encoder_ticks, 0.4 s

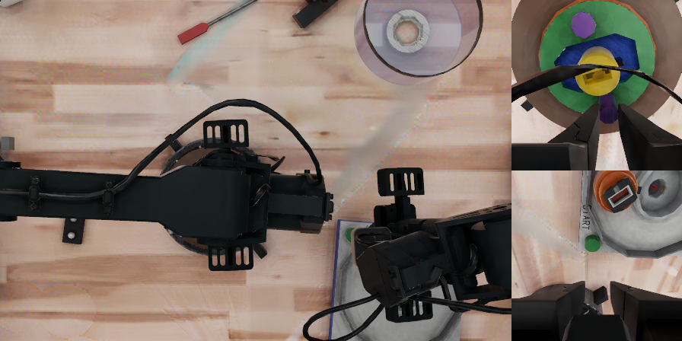R joints 16 83 60 -46 0 14, -89 -152 130, -10 32 -94, -99 -5 9, 21. L joints -4 122 110 -76 0 175, -26 34 117, 0 -1 -100, 100 4 0, 12. Camera 4 6 856, 0 0 -100, 1 -100 0
2232,2997,2726,1521,2048,2211,21,2005,3436,3304,1182,2042,4035,12

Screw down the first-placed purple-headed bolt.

2232,2997,2726,1521,2048,2211,20,2005,3438,3304,1185,2040,4035,27
